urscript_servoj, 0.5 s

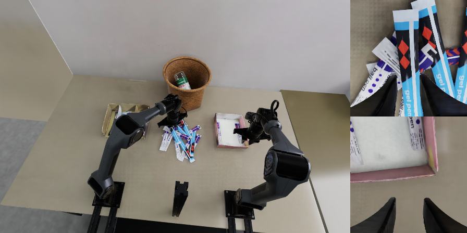R joints -4 94 -59 0 62 -1, 273 -333 129, -1 0 -100, -13 -99 0, 28. L joints -37 125 -99 2 68 -64, 358 41 66, 3 3 -100, 50 -87 -1, 23. Camera -153 4 926, 56 2 -83, 8 -100 3
servoj([-0.0722, 1.6322, -1.0253, 0.0003, 1.0853, -0.0156]) # right
rq_move(183) # right
servoj([-0.6426, 2.1854, -1.7276, 0.0274, 1.1914, -1.1149]) # left
rq_move(195) # left

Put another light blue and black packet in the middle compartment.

rq_move(185) # right
servoj([-0.6358, 2.2347, -1.6809, 0.0188, 1.1017, -1.1064]) # left
rq_move(193) # left
